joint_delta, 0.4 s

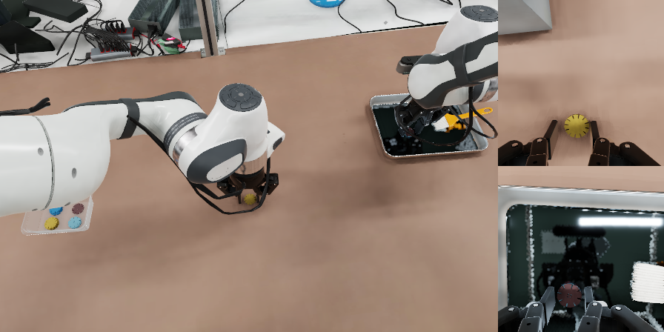R joints 1 31 1 -117 3 150 -1, 591 -501 17, 0 3 -100, 2 -100 -3, 39. L joints -43 55 -14 -76 15 128 -55, 449 -52 15, -1 0 -100, -9 -100 0, 40. Camera 57 -42 799, 52 -2 -85, -11 -99 -4

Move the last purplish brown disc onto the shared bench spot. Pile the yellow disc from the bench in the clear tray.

R500500500500500500500501 L499507501510501500500501
